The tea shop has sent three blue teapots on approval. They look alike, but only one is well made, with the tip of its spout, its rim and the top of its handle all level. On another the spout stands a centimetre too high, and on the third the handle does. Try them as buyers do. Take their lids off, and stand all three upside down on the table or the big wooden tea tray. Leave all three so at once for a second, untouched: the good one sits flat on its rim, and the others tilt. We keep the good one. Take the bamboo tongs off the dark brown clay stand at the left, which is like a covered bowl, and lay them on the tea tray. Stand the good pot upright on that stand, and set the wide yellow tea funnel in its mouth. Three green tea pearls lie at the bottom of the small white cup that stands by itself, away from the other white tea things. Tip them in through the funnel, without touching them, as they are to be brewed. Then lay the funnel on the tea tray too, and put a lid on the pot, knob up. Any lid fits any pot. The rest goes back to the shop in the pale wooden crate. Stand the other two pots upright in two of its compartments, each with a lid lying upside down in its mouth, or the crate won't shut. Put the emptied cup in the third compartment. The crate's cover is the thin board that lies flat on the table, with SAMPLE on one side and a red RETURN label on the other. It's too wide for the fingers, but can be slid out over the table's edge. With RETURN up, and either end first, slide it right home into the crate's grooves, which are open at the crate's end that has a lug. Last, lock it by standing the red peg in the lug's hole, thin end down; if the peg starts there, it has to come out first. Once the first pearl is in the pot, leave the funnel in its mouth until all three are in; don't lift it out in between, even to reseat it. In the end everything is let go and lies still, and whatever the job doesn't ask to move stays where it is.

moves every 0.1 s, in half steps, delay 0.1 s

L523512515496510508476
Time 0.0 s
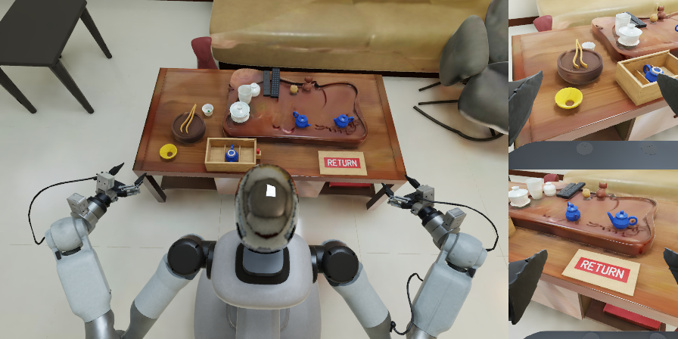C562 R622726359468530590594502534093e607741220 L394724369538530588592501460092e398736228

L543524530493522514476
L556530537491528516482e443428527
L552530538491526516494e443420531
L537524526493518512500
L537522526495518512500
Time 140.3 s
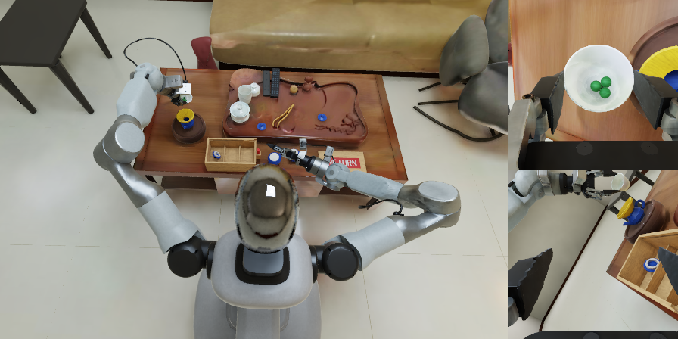C562 R513742405410497544520585548085e638697321 L422749473521586547499548413054e407665349

L469498489499532514500
L478496497500516510500
L484500497500516508500
L486506493498522510500e496518510
L482506495498518508500
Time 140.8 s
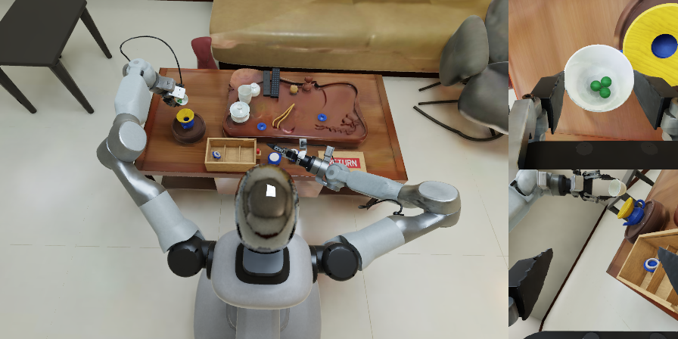C562 R513742405410497544520585548085e638697321 L418750470522589540473545415054e407667351

L494496502500510502500
L494498502500508504500
L496502500500512506500
L496504500500514506500
L492504500498512504500
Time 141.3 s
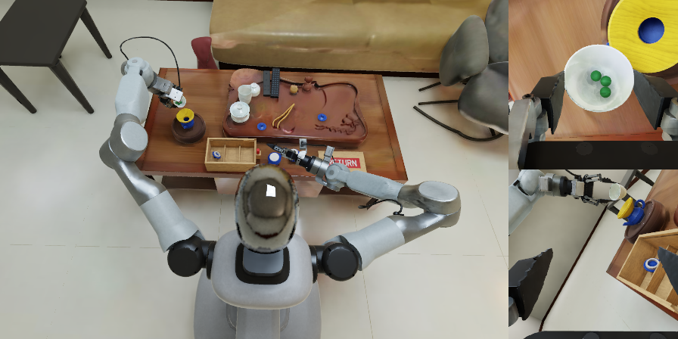C562 R513742405410497544520585548085e638697321 L416752469522591536460542419054e407670353

L492504500498512504500e494520506
L496500504500508504500e490516502
L500496504
L502494504
L500496502
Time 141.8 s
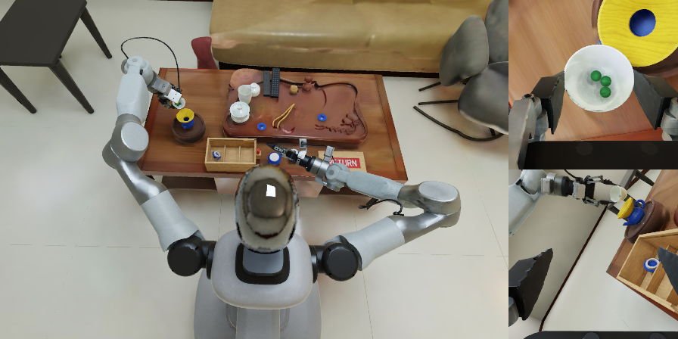C562 R513742405410497544520585548085e638697321 L415753468522592533453540421054e406673353

L500496502
L500496502
L502496502
L502496502
L502496504
L500496504
L500496502
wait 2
L500496502
L500496502
L500498500514500507500
L502498498529500517500
L513506481529502519500
L521514475527502519500
L517514477529502521500
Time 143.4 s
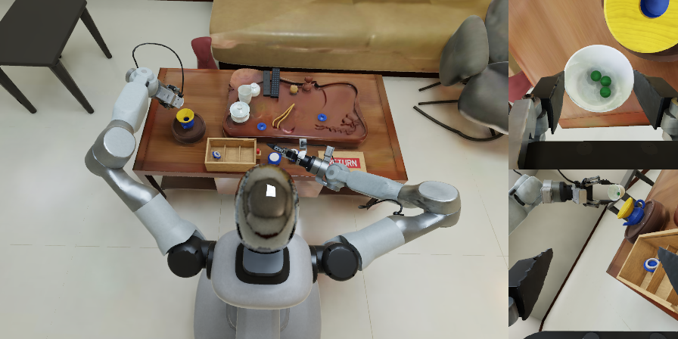C562 R513742405410497544520585548085e638697321 L414751469511585552449549430054e401665343

L519512477529502521500
L519514477525502517500e474494463
L517512479525502517500e475502471
L513510485523502515500
L515508485519502513500
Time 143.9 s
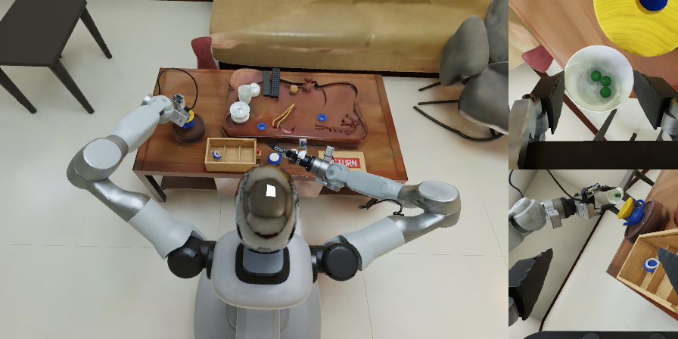C562 R513742405410497544520585548085e638697321 L416753466497569573439556444054e395661333

L507506488515500511500
L508506490514502509500
L504502494514502509500
L502506492514500509500
L504504492516500509500
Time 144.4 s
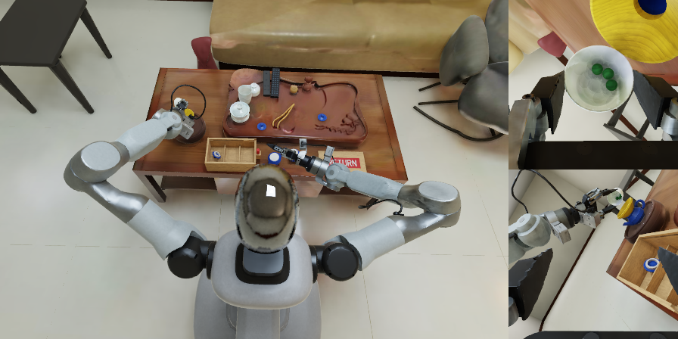C562 R513742405410497544520585548085e638697321 L417753464491556582433558454054e394661332

L504508490514500509500
L504508490513500511500
L506506492515500511500
L506508492514500509500
L504510492514500509500
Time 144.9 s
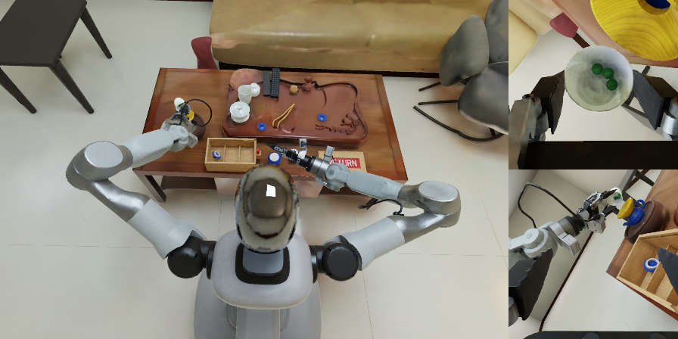C562 R513742405410497544520585548085e638697321 L418752463486542590427557462054e393664334

L504506492517500511500
L506506492517500513500
L506506490519500515500
L492494490527496513500e385730443
L484484493522494509500e434654457
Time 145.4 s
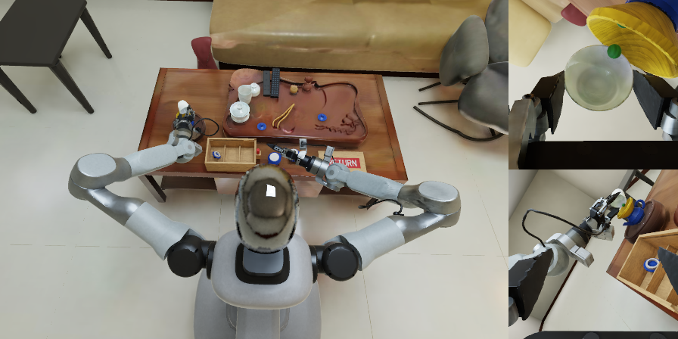C562 R513742405410497544520585548085e638697321 L422755461485528595420553472054e383681333

L474488493512492503500e471576473
L490496498
L504496502
hold
hold
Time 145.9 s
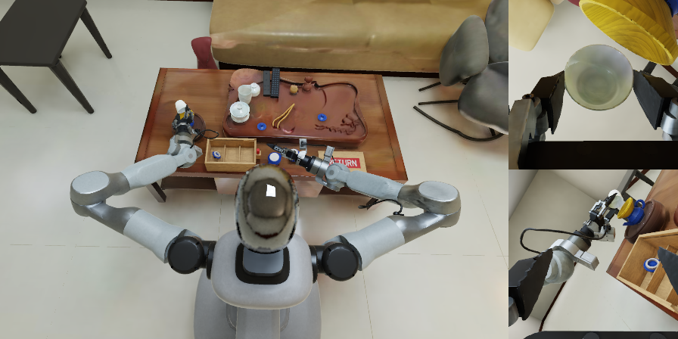C562 R513742405410497544520585548085e638697321 L419753460482520596420553473054e376699328

hold
hold
hold
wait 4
L520494491493504486500
L539486480487508471500
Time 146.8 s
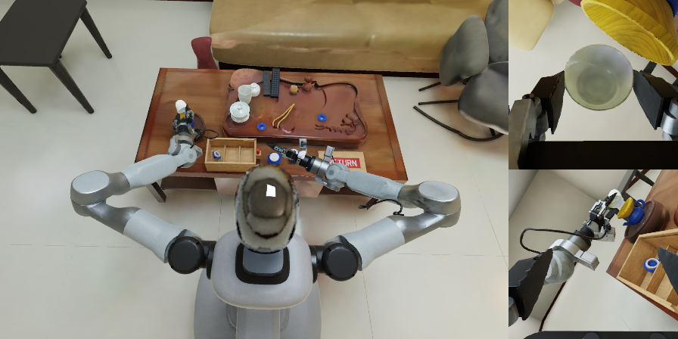C562 R513742405410497544520585548085e638697321 L420754460482522596421554473054e376699328

L553476477486510465500
L555480475484508467500
L555486475480506467500
L553486475480504467500e493512488
L553488475481500469500e498512496
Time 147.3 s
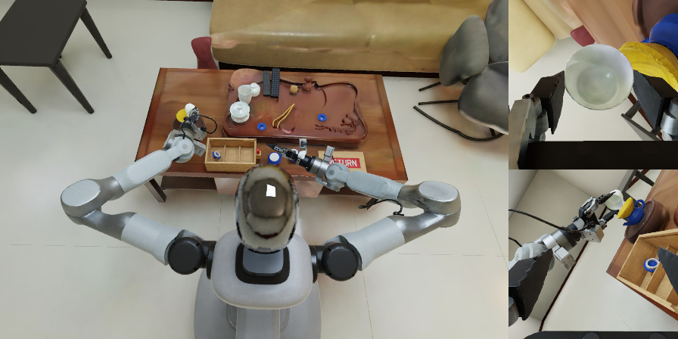C562 R513742405410497544520585548085e638697321 L433751454497541591438571466054e373699322

L553496473479498469500
L557496473477498469500
L555496475477496469500
L553492477479494471500
L547494480479492473500
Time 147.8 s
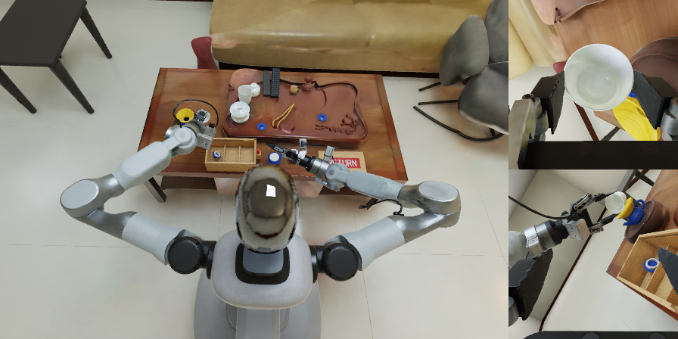C562 R513742405410497544520585548085e638697321 L447751447509559580462577449054e373700324

L547496480477490473500
L545496480477488471500
L545498480477486473500
L543502480477486473500
L547502480479484473500
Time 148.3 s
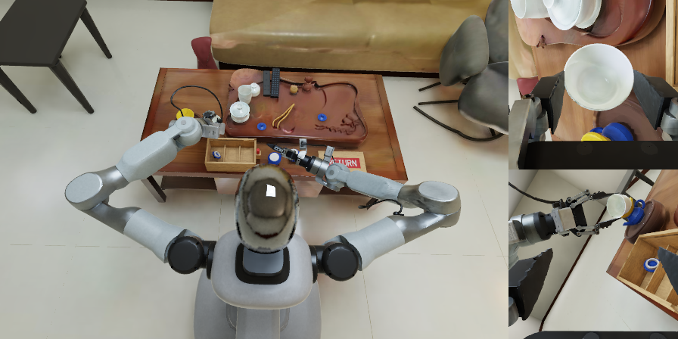C562 R513742405410497544520585548085e638697321 L459751440518572567487570429054e377697329

L541504482479482475500
L545504480479482475500
L535504484479480477500
L527506485481478479500
L531510485481476477500
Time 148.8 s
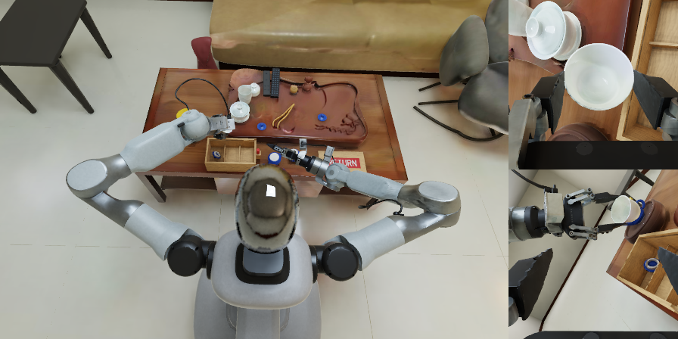C562 R513742405410497544520585548085e638697321 L472752434527579555515553417054e382684333

L531512483481478477500
L531512485483478477500
L531512487483474477500e516476507
L533512484483474477500e514482509
L535514482485476477500
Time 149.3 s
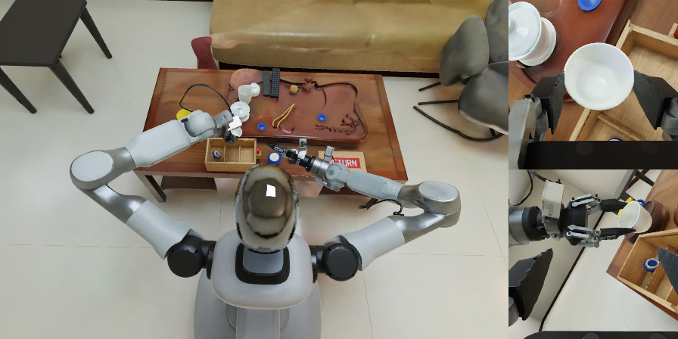C562 R513742405410497544520585548085e638697321 L481755429534581548544531416054e387676336

L533518482487476477500
L522512489491486484500e510484502
L518510491493488486500e514472499
L516510495493482486500
L516516489491484486500
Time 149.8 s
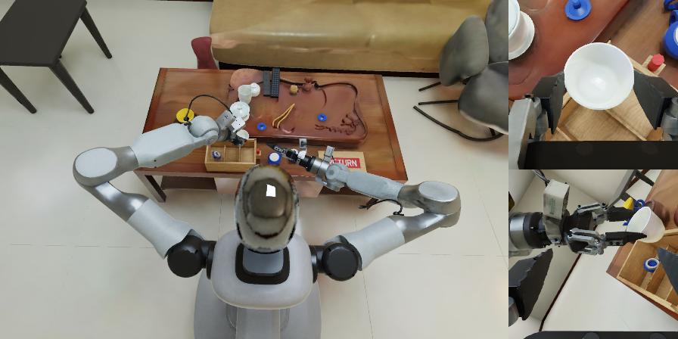C562 R513742405410497544520585548085e638697321 L488759426539579546562514423054e389673337

L512510491496492490500e514476499
L508506498498492492500e518468497
L504510498498490494500
L504512498498490492500
L504512496496492492500
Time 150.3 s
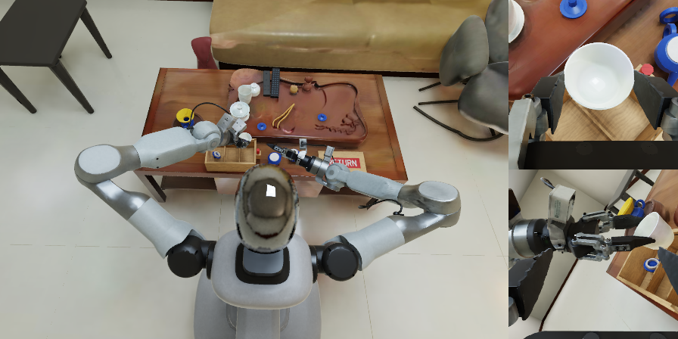C562 R513742405410497544520585548085e638697321 L491761424542578547570506429054e392670338

L504510498496492494500e512482501
L506506500498492494500e514478501
L502506498498492494500
L498506498498494496500
L498504500
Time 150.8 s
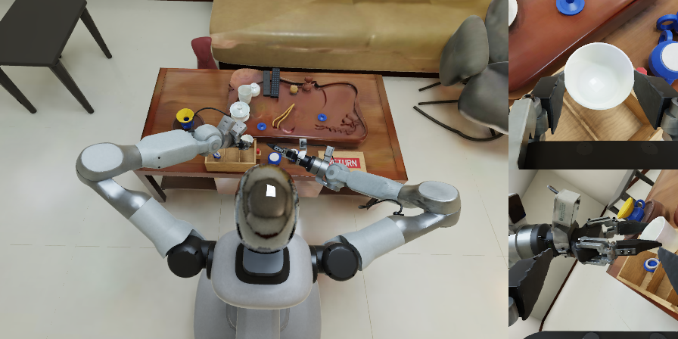C562 R513742405410497544520585548085e638697321 L492763423543577547574500433054e393669338

hold
hold
hold
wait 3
L498520502
L498540502
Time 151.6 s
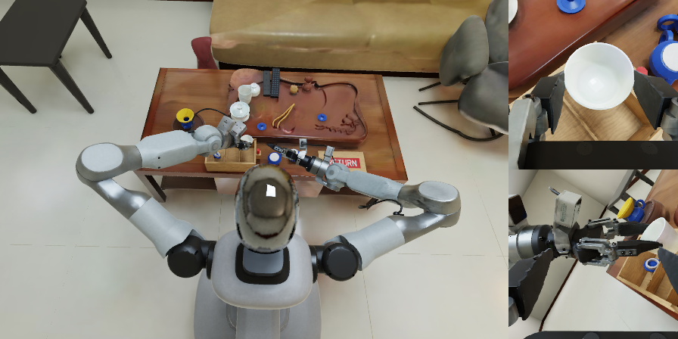C562 R513742405410497544520585548085e638697321 L492764424543577548575499434054e393670339

L496556500
L498554500
L498540500500500500500
L498532500
L498528502
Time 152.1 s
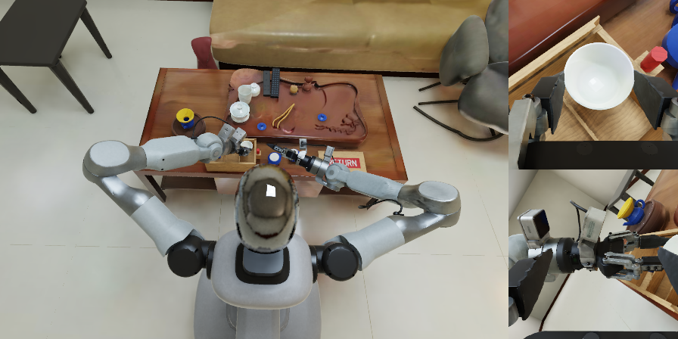C562 R513742405410497544520585548085e638697321 L492776423543577548575499434054e394674343

L498528500
L498520502
L498514502
L498512502
L500510502
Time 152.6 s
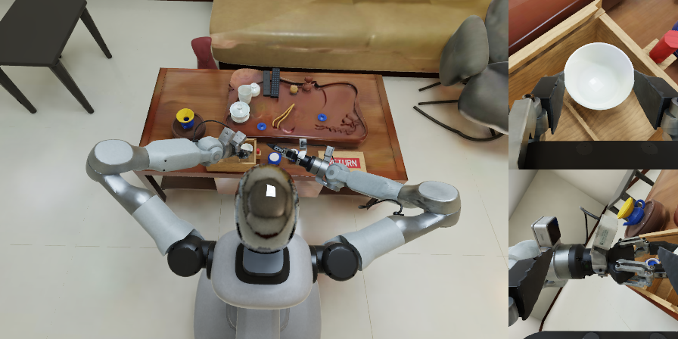C562 R513742405410497544520585548085e638697321 L492781423543577548575499434054e395676345

L500510502
L498510504
L498510502
L498510502
L500506502502500500514
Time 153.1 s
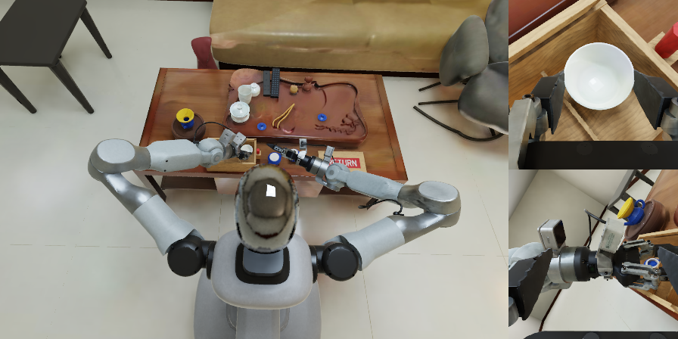C562 R513742405410497544520585548085e638697321 L492784423543577548575499434054e395677346

L498502502500500500513
L500500500500500500510
hold
hold
hold
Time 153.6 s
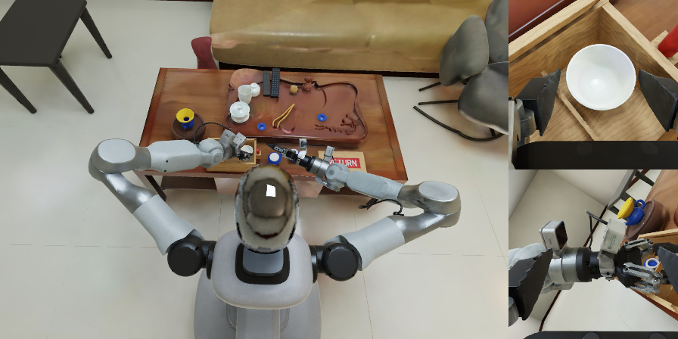C562 R513742405410497544520585548085e638697321 L492784424543576548575499434066e395677345

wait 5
L489476488
L479454477
L465432472500500498526
L452426466500498498526
L443440489504492500520
L442460503504490498507
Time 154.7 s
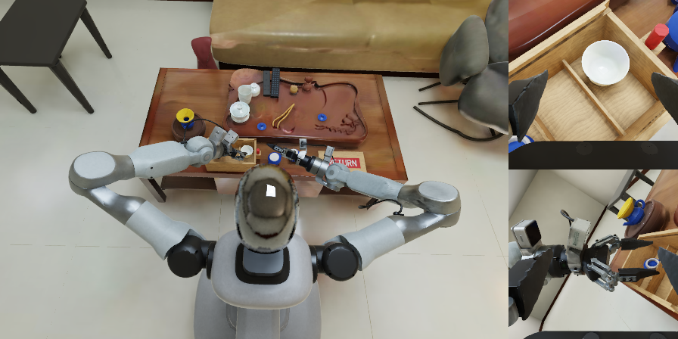C562 R513742405410497544520585548085e638697321 L482769419542575550577499436090e385675331

L434472511504490498500
L435474517504490498500
L435476521502490500500
L431476525504488500500
L431478529504488498500
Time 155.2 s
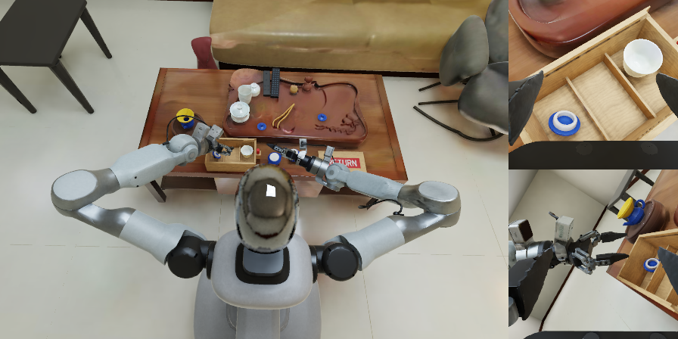C562 R513742405410497544520585548085e638697321 L467763422539573556582500442091e377679320

L431484527504490498500e486504467
L429482531504488498500e491500468
L429482533504488498500
L429484533504488500500
L429486533504488500500
